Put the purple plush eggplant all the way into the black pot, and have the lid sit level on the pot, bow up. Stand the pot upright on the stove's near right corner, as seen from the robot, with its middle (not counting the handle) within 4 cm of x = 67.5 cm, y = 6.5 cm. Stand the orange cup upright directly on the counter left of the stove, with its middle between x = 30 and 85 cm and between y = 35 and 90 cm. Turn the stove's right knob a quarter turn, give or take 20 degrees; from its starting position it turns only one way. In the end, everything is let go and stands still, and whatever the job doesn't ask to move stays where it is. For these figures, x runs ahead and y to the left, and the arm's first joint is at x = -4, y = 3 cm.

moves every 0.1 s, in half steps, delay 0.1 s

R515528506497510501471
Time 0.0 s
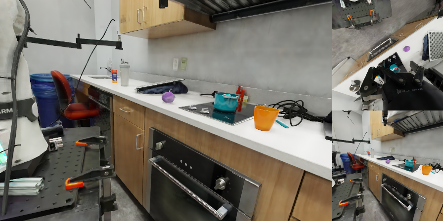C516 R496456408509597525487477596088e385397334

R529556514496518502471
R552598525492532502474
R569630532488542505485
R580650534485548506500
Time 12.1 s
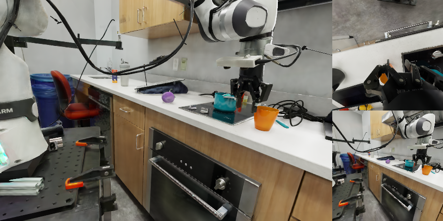C516 R576534384510599507457498590060e468419342

R574472361503524483500
R583470365503522483500
R590470369503522483500
R600474373503522483500
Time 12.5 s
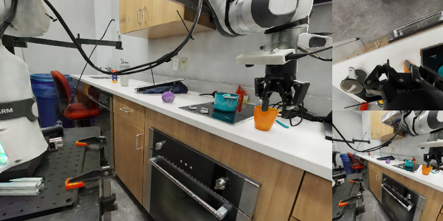C516 R586529362516598506469499595060e468420336

R607482377503524483500
R612488380504524484500
R615490381504522484500
R607492393503520486500
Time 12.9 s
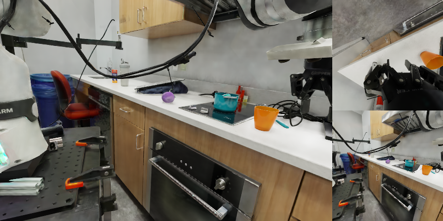C516 R600525342524597505481499598060e471424331

R598494404501518489500
R578496427500514491500
R566498445499510493500
R545500470498506495500
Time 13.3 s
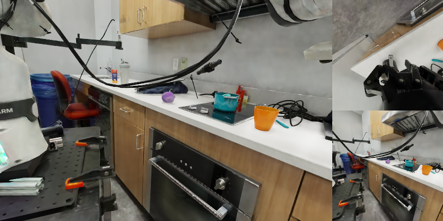C516 R611523328529595504489499599060e476431328

R528502486
R516504495
R509504500
R506502501
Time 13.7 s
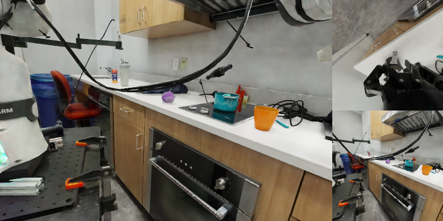C516 R614523326531595504490499600060e478435327

R505502503
R503502502
hold
hold
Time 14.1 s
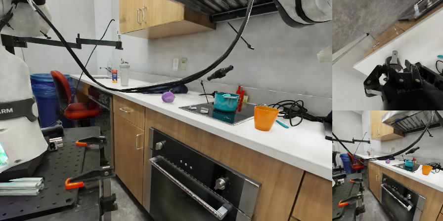C516 R615524327531595503490500600060e478435328

hold
hold
hold
hold
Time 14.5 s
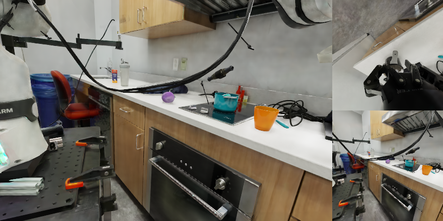C516 R615524326531595503490500600060e479436328

hold
R509518500502500501495
R519538499502502501495
R528556500
R534570501
R533566503
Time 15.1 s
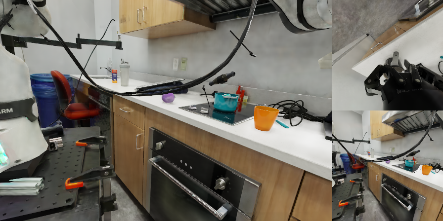C516 R616530326530595504491499600055e481440328

R531556502
R528540500
R524528498
R518514496
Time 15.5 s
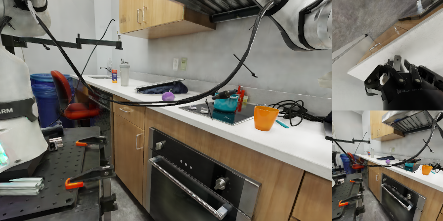C516 R619538327529596504491499600055e484447329

R514506496
R511500497
R508498498
R505498498
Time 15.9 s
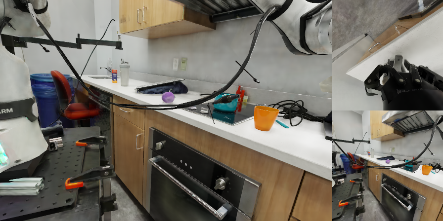C516 R620538327530595504491498600055e485449329

R504500498
hold
hold
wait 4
R501500498498500499460
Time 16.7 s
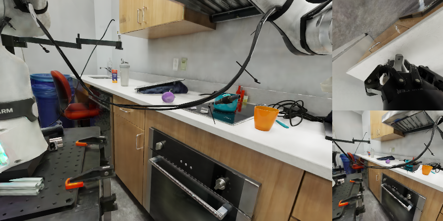C516 R621538327530595504491499600055e485449329

R501500498498500499460
R501500498498500499460
R500500500498500499460
R501500498498500499469
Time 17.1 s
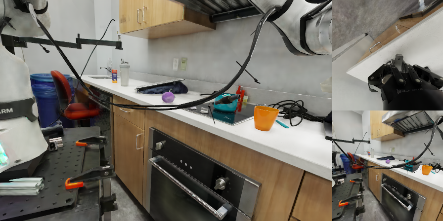C516 R621538327530595503491499600027e485450329

R501500498500500500473
R500500500500500500473
R500500500500502500473
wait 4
R500472500
R499444502
R482408520500500500490
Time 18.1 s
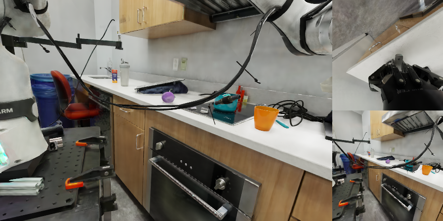C516 R621537326531595503491500600027e484448330

R461378540
R425382575500496504490
R393398600501496507490
R364430618501494510490
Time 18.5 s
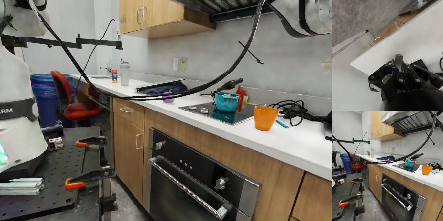C516 R620522333534594503489501599027e481439332

R352454623502494508490
R346470622502494505490
R343476618502494505490
R343476615500494504490
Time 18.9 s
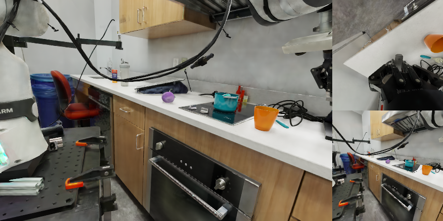C516 R606517352532595505485500599027e472424338

R345474615500494504490
R348470614
R351470613499494502490
R352468611
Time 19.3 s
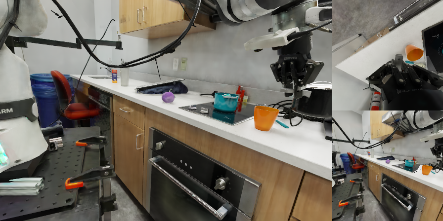C516 R590515371530595506481499598027e462413343

R355470611498494499490
R357470607498494499490
R359470606498494499490
R363482604498494499490
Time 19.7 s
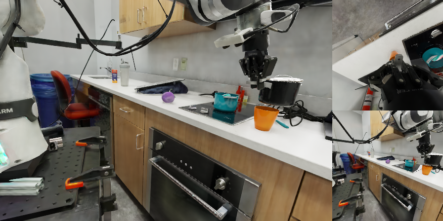C516 R573513390529595508478499597026e452406348

R366492603498494499490
R377530591
R390564580498496499490
R416594551
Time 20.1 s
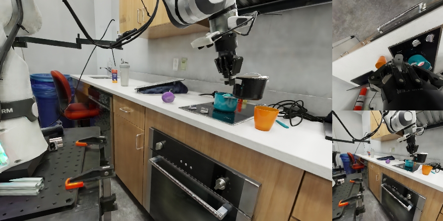C516 R557516406529595508474499597026e446403352

R439612530
R465602513
R484590505
R492562502
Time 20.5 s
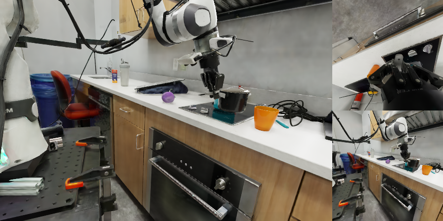C516 R550532410529595508473500596026e449405354

R495540502
R496516502
R495502504
R495496504
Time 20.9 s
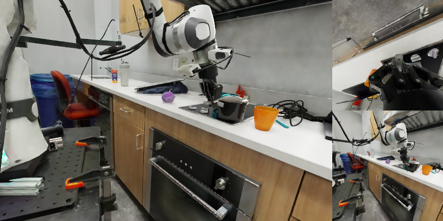C516 R550537410529595508474500596026e453408356

R494496503
R494496503
R494496503
R495496502
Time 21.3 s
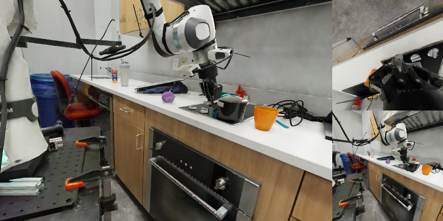C516 R550537410529595508474500596026e453408356

R496496500
R497496498
R497496498
R497496498
R497496498
R497496498
R497496498
R497496498
R497496498
R497496498
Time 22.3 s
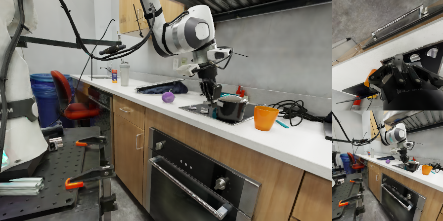C516 R550537411530595508474500597026e453408356

R497498498
hold
hold
hold
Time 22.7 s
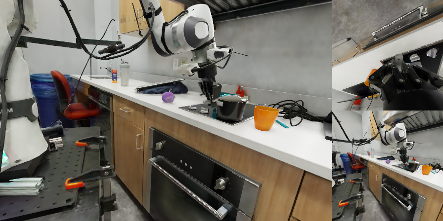C516 R550537410530595508474500597026e452407356

hold
hold
R502500501500498500523
R502498501500498500523
R502498501500498500523
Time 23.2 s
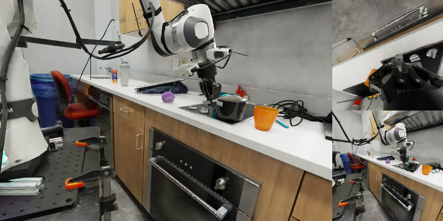C516 R550537410530595508474500597034e452407356

R500498500500498500515
R500474500499500502505
R500452500
R520432505498518512500
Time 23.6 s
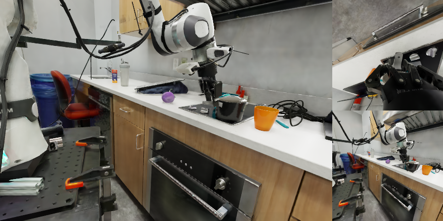C516 R550534411531595508474500597050e451407356

R541420509496534523500
R563426519497550533500
R577438530500558537500
R582460537503562539500
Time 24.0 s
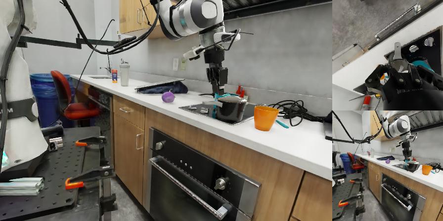C516 R556520409522598500495501600050e451407356

R587482545507562541500
R582502542507554536500
R577514539509546533500
R556522534508530523500
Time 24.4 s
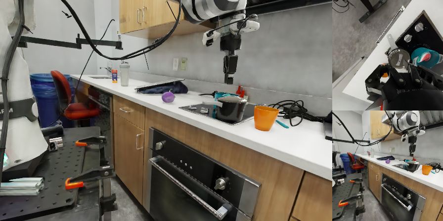C516 R565513412507600498523501597050e458413359

R537526528507516516500
R521526523505508512500
R510522519504504509500
R505518516504504509500
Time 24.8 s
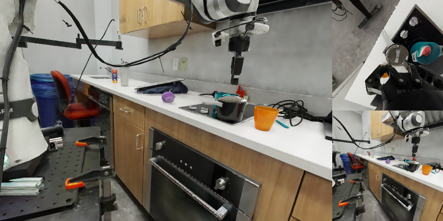C516 R569514414503600499528500596050e464418361

R502518513502504508500
R504516509503502506500
R506512506
R505506503
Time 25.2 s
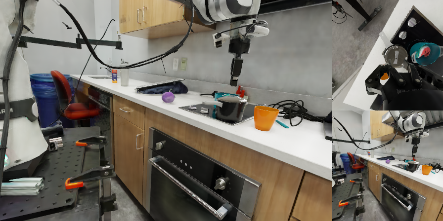C516 R569517416500600500530500595050e466420362

hold
hold
R498496499
R497496498
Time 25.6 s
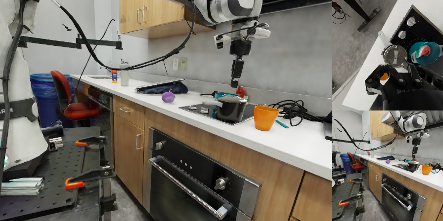C516 R570517416500600501530500595050e467422362

R497498498
R497498498
R497498498
R497498498
R497498498
R497498498
R497498498
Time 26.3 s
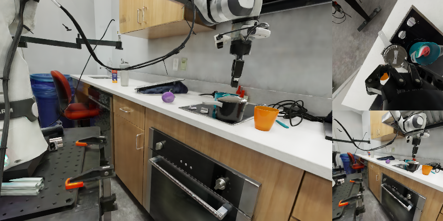C516 R570517416500600501530500596050e467421362

R497498498
R497498498
R497498498
R497498498
R497498498
R497500498
R497502498
R497502498
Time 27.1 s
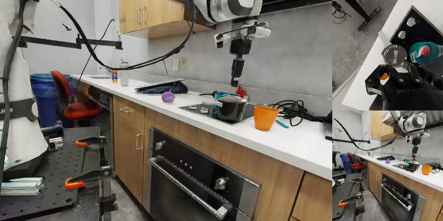C516 R570516416500600501529500596050e467421362

hold
hold
hold
hold
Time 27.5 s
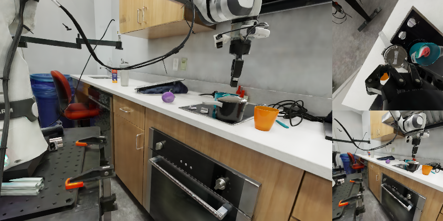C516 R570517416499600500529500596050e466421362

hold
R502524501500510500484
R502546501500518500484
R502558504498516499487
R507560508499512497500
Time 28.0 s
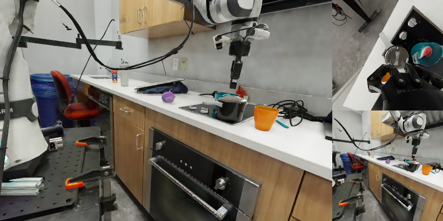C516 R568520414498600500533501594033e467421362

R511554513500508496500
R515546513500508496500
R516532512500506496500
R516522512500506496500
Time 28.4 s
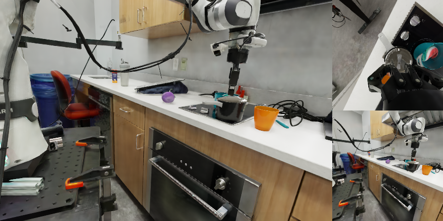C516 R568525414498600500534501594033e467422362

R516516512500506496500
R515514513500506496500
R515514513500504496500
R515514513500504496500
R515512511
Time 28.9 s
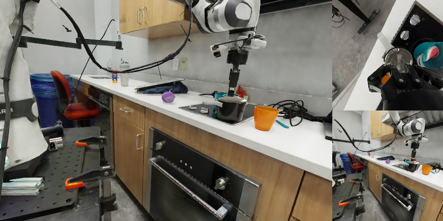C516 R568526415498600500535501593033e468423363

R512510507
R512504502
R512500500
R510498499
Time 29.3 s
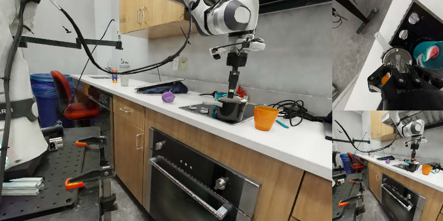C516 R569528416499600500537500593033e468424363

R505498498
hold
hold
hold
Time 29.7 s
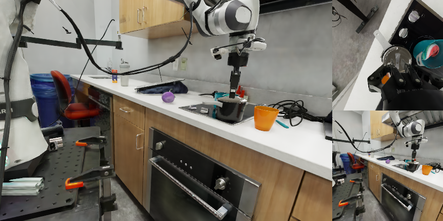C516 R570527416500600500536500593033e469424363

R496498500
R496498500
R496498500
R497498498
R497498498
R497498498
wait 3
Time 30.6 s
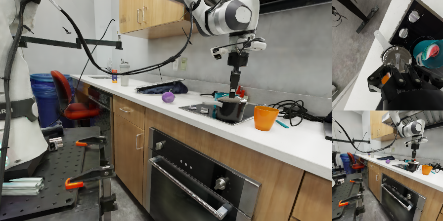C516 R570527416500600500536500593033e469424363

hold
R498500499502500501466
R498500499502500501466
R498500499502500501469
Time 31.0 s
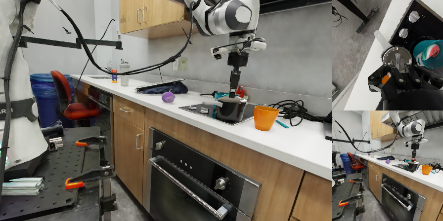C516 R570527416500600500536501593020e469424363

R498500499502500501480
R498500499502500501487
R498500499502500501487
R498500499502500501487
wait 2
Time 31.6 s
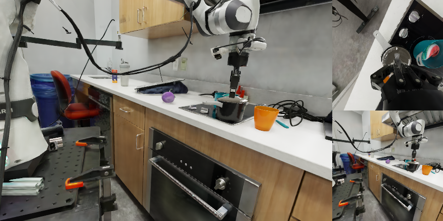C516 R570527416500600500537501593012e469424363

hold
R498500503
R499478497
R502456492500496500490
R523444456500484500490
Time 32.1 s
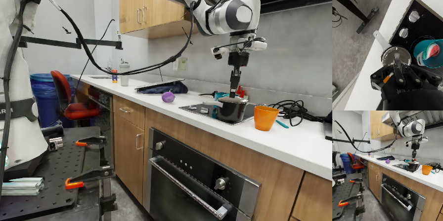C516 R570526415499600500537501593012e469424362

R541436420501470498490
R557446383501460498490
R566460363502454501490
R568472359502452501490
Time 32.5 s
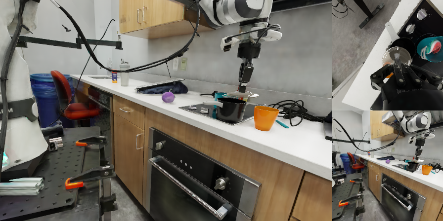C516 R577519400500600499522501598012e469423357

R571480366502450501490
R575490372503450499490
R579500377503448499490
R578534386502450501490
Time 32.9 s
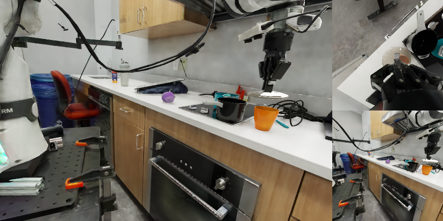C516 R586515378500600499498501600012e472425350

R577562392502454501490
R567602418502462501490
R557630440501470498490
R546634468499480497490
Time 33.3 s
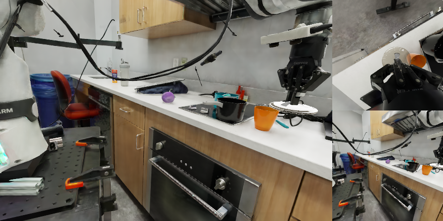C516 R593526362497600501480498598012e478433344

R540628486498486495490
R534600496497490494490
R531574497496492491490
R530548496496494491490
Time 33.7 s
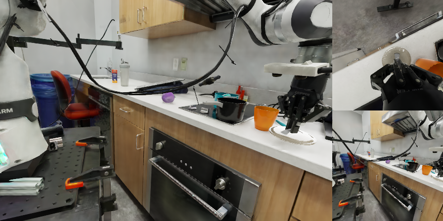C516 R594543360496600503476496597012e483442343

R528532495494494490490
R526518494493494492490
R525512493493494492490
R524508495493494492490
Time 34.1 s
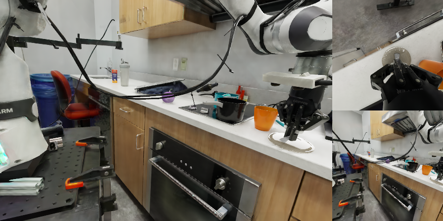C516 R595547361496600503476496597012e484444343

R524506495493494492490
R522506494495494493490
R522506494495494493490
R518508496494496494490
R513506498495498497490
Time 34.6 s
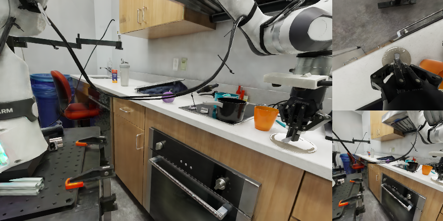C516 R597547360499600502474498597012e484444343

R507504499
R504504500
R501504498
R499504497
